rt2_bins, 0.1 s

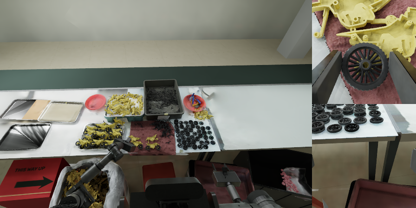R 368 -422 77, 93 -1 -37, -3 -100 -3, 80. L 592 217 33, 52 -30 -80, -49 -87 1, 38. Camera -98 61 1214, 69 -4 -72, -5 -100 1

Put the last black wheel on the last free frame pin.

0 128 128 128 128 128 128 0 128 128 128 128 128 128 148
